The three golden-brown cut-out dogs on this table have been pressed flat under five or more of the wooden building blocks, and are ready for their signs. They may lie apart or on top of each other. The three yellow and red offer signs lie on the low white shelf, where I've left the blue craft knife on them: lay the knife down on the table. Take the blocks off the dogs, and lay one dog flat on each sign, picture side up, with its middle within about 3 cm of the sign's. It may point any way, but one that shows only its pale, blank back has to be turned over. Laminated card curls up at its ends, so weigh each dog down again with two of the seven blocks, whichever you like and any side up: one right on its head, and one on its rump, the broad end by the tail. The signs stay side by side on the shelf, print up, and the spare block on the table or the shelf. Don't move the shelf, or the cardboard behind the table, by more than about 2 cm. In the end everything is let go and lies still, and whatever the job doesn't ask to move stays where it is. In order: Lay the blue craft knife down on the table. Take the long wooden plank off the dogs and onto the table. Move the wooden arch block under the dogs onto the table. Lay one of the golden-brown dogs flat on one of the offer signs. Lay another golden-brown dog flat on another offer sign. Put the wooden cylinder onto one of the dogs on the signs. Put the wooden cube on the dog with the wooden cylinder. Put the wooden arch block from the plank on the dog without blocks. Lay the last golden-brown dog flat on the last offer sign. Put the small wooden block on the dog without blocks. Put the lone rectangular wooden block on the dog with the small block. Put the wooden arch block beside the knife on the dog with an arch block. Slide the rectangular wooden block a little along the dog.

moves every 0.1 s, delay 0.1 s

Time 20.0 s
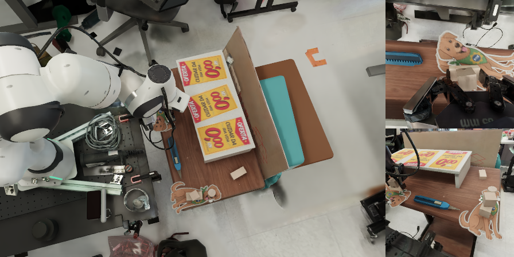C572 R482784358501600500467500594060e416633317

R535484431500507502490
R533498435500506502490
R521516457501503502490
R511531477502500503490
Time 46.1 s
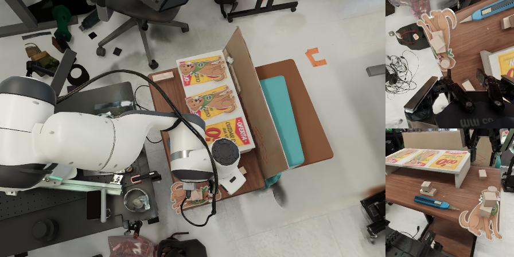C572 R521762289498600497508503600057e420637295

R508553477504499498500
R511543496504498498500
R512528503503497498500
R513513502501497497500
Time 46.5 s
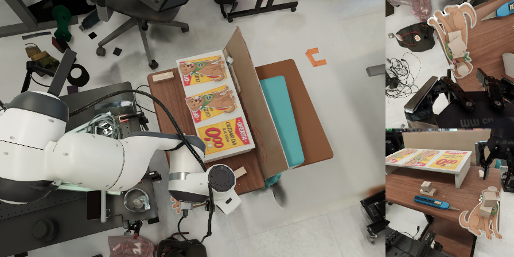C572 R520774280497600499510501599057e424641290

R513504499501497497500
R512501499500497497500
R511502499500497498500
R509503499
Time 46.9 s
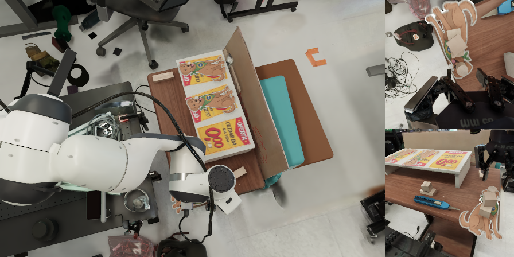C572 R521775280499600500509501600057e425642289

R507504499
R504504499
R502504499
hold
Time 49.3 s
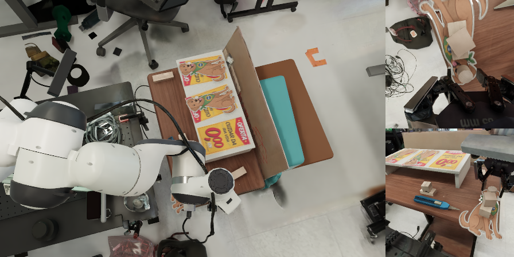C572 R522786280499600500506500600057e430648288

R502503501500503500460
R502503501500502500460
R501503501500502500460
R502484501500501500466
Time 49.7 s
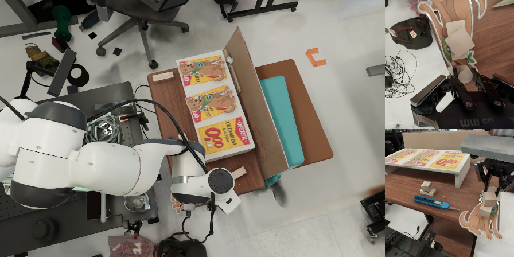C572 R522786280500600500507500600031e430648288

R502466501501500500472
R499439509501500500472
R493416518501500501472
R483422547
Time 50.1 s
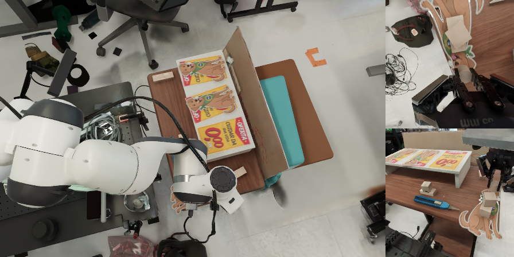C572 R525779281501600499508501600029e428645290

R474438571
R465464590502500503490
R459483599501500503490
R458491599501500503490
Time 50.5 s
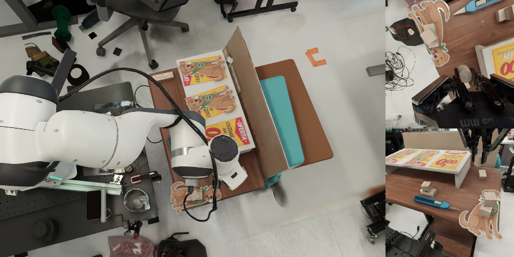C572 R524762300502600499508501600029e420637298

R460492596
R463491593
R466490591
R467490589
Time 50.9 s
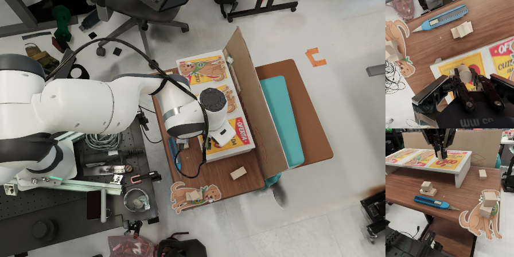C572 R516761336501600500507500600029e418634308

R468491588
R472498571
R477506555
R486510528
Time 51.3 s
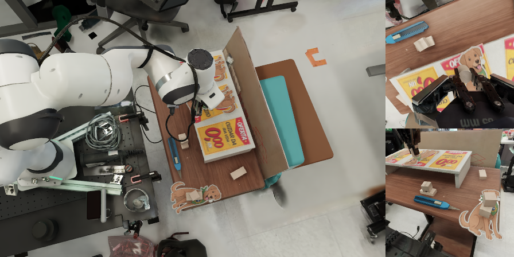C572 R509760361501600501508499600029e417633315

R493514510
R498513500
R501511497
R501508498
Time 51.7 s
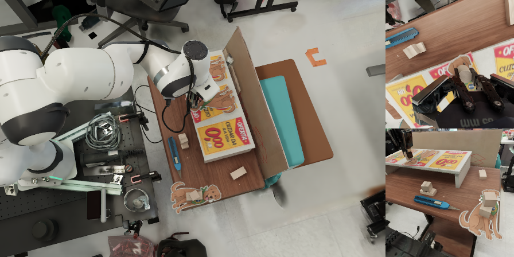C572 R507763366500600500508500600029e419635317

R501506498
R501503499
R500501499
R500499499
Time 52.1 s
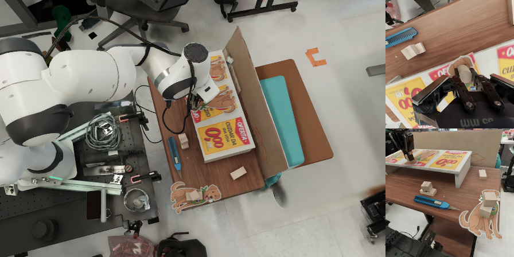C572 R507766366500600500508500600029e420635317

R500499498
R500499498
R500499498
R500499498
R500499498
R500499498
R500499498
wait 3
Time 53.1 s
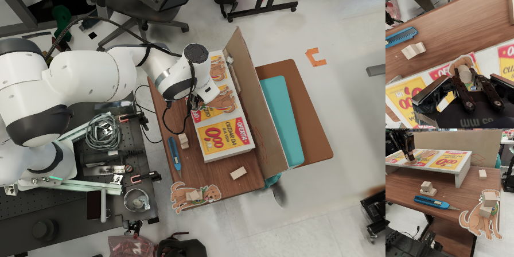C572 R507766365500600500509500600029e420636316

hold
hold
R499499501500499501529
R499499501500499501529
R499498501500499501529
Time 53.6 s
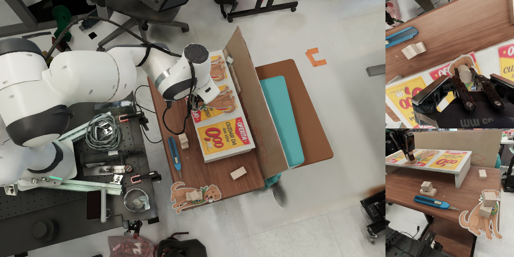C572 R507766365500600500508500600033e420636316

R498497500500500501520
R498483500500500501511
R498468499
R498455480501497500500
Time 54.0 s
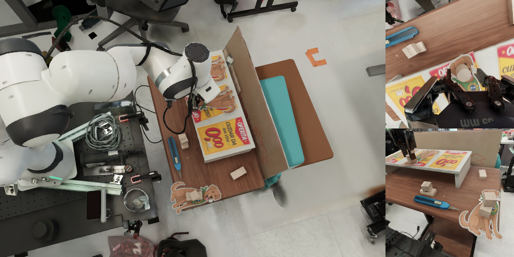C572 R507764365500600499508501600057e419635316

R497447461501495500500
R496466436501490500500
R493489419500487500500
R489511411501484501500
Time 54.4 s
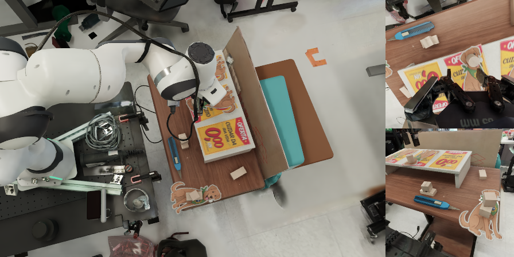C572 R510752354501600499500501600057e413631313

R488522410501483501500
R491525412502483500500
R493523414502483498500
R495522416502482498500
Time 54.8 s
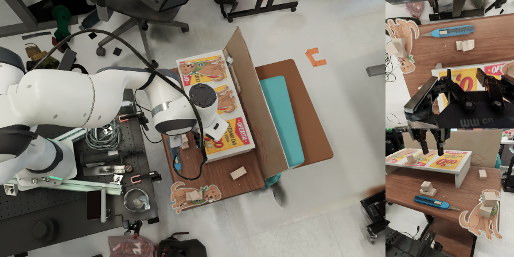C572 R508757325498600498482501598057e410629307

R496521417502482498500
R498522417502482498500
R500524417503482498500
R501524426503484498500
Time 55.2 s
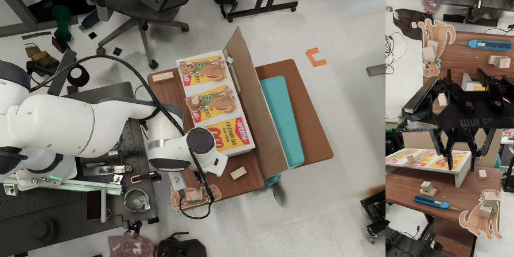C572 R506763297498600498463501593057e410630300

R503523434502485498500
R506516460502491497500
R508509481501495497500
R509504497501498497500
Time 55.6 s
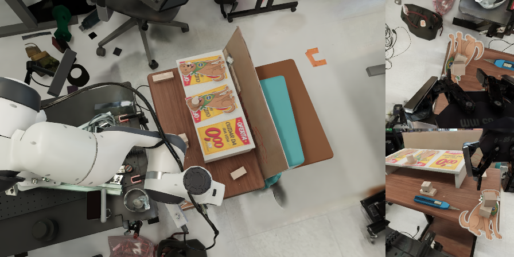C572 R504768277498600500451499587057e412632293

R508502502
R507501502
R507501503
R505502503
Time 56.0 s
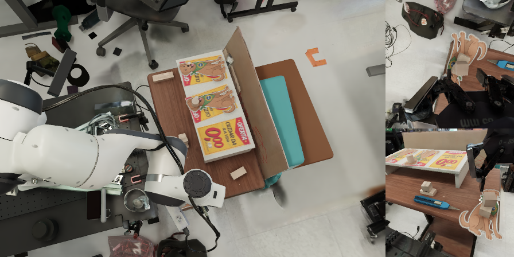C572 R505768276499600500449500586057e413633293

R503502502
R501502501
hold
hold
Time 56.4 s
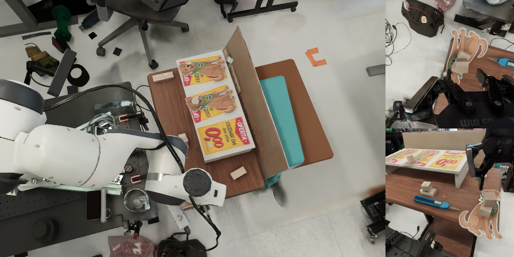C572 R507769277500600500449500586057e413633293

hold
hold
hold
hold
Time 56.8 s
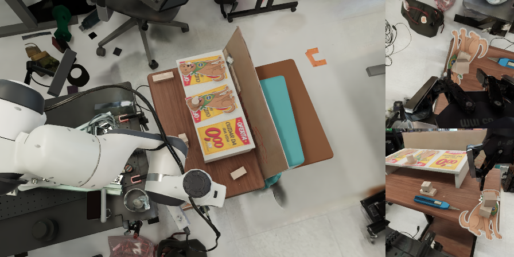C572 R507769277500600500450500586057e414633292

R500508501
R500516501
R499525502
R498530502500501501500
R498528501
R499524500
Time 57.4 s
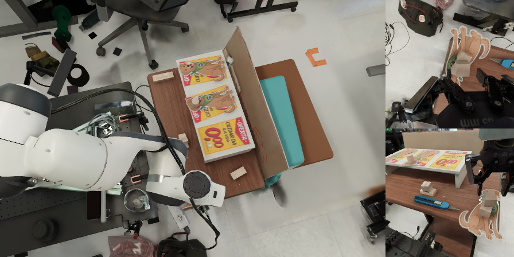C572 R506775278500600502450499587057e416635291

R500515499
R501508498
R502502497497501500500
R502500497497501500500
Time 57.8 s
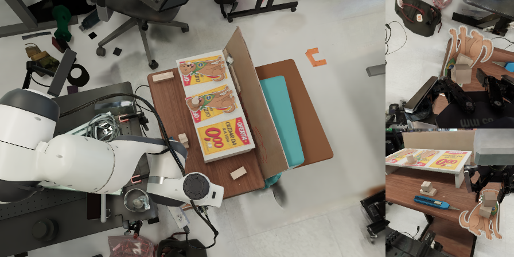C572 R506780279500600502450498586057e419637290

R502500497497502500460
R501500498498502500460
R501500498498502500460
R501500499499501500460
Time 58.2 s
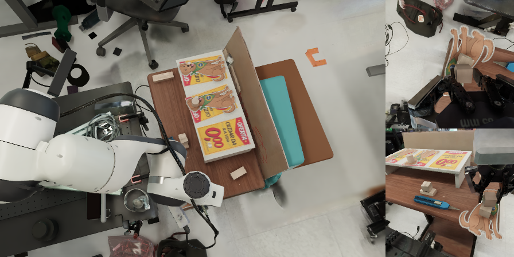C572 R506780278500600501450499587039e419637290

R501485500499501500466
R500471501500500500471
R504452516500500500471
R506436532500500501471
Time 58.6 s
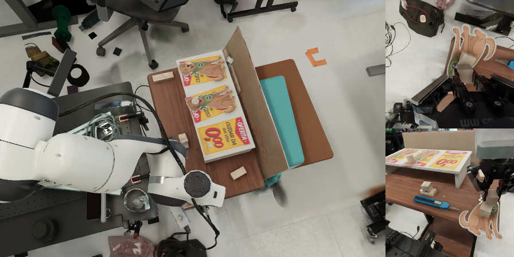C572 R508777277501600499451501587029e418637291

R511444558
R515458577
R517477588502500502490
R519489590503500503490
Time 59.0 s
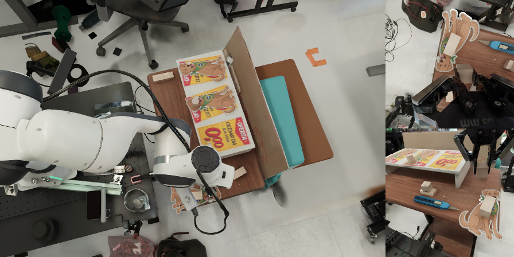C572 R514763293502600498450503587029e414633298

R521495587502501503490
R524497583502501503490
R527499582501501503490
R529499582501500503490
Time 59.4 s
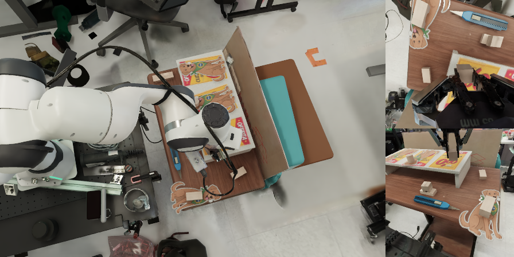C572 R521760320503600499451502587029e418634305

R530499582501500503490
R531499583501500503490
R532500583501500503490
R532500583501500503490
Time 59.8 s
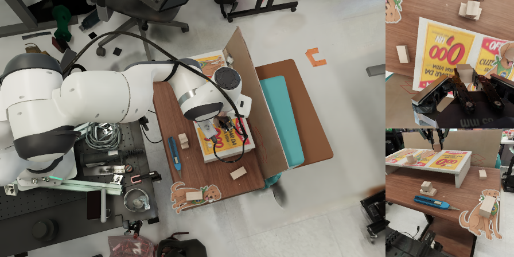C572 R530759346503600499451502587029e427641311

R528507568500500503490
R523514553500500503490
R516518529500501503490
R511518512500501503490
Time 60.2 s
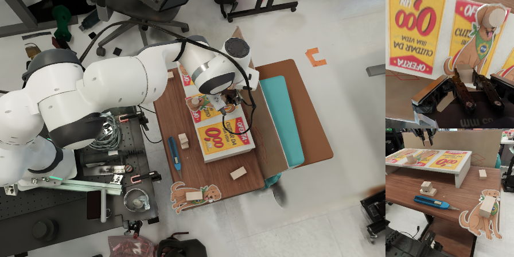C572 R537760367503600500450502587029e435649319

R506514501500500503490
R503509497
R501505498
R500503499
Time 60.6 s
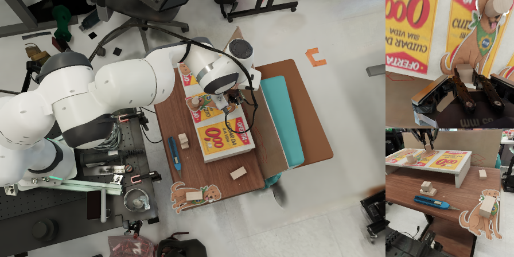C572 R539765369502600500451501587029e438654320

hold
hold
hold
hold
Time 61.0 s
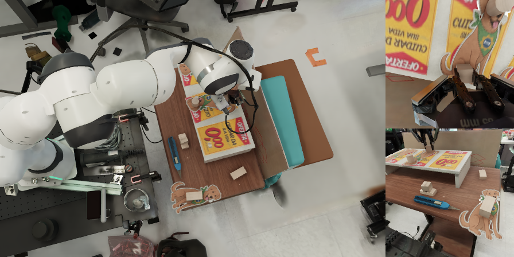C572 R539766369501600500451501587029e439655320

R498499499
hold
hold
hold
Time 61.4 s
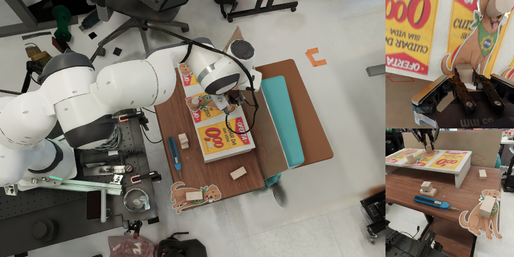C572 R539766368500600499451501587029e439655320

hold
hold
R499500501501500500529
R499499501501500500529
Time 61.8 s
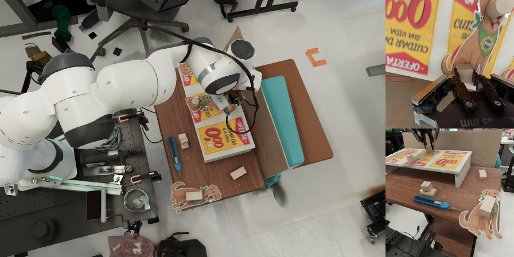C572 R539766368500600499450501587029e439655320

R499499501501500500529
R499498501501500500520
R499483500501501500511
R498468498
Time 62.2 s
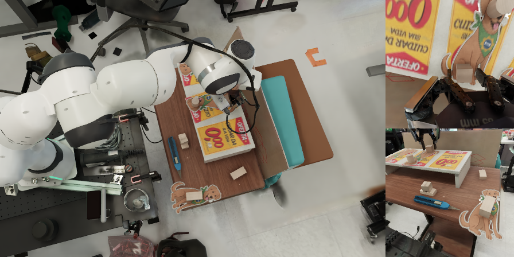C572 R539766369500600499450501587057e439655320

R490460475501503501500
R480458451500506501500
R470473426500510501500
R461490410500512501500
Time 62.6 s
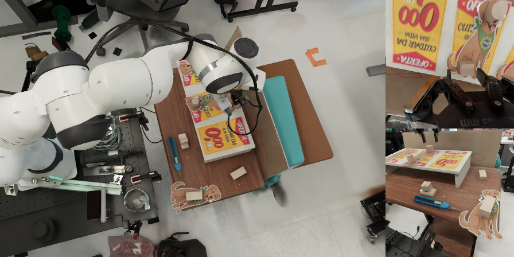C572 R540757363500600500453500589058e436650318

R454504405500514500500
R453511405500514499500
R452513407500514498500
R452511409500514498500
